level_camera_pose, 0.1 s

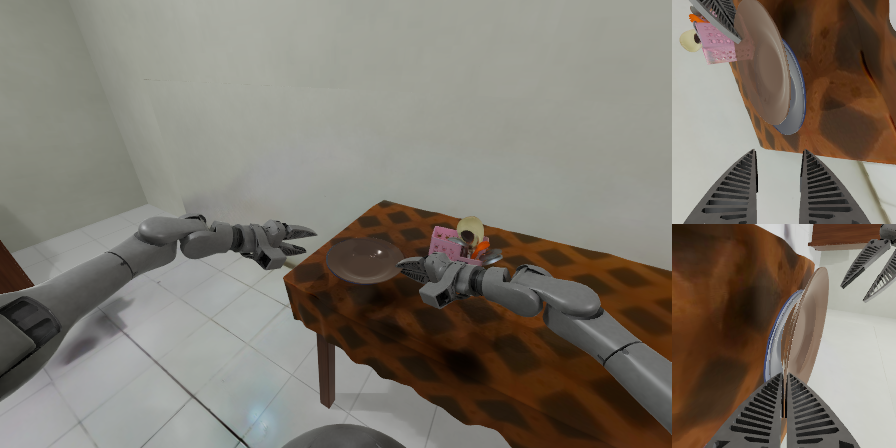R 192 519 630, -51 43 74, -42 -88 21, 3. L -90 473 692, 63 46 63, -52 85 -11, 58. Base. Camera 603, 0 51 86, 100 0 0
R548630407449543574458412521003 L478618423563546563448585489058 B500500500

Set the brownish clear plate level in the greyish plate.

R546631414449543575458412522000 L478618423563546563448585489060
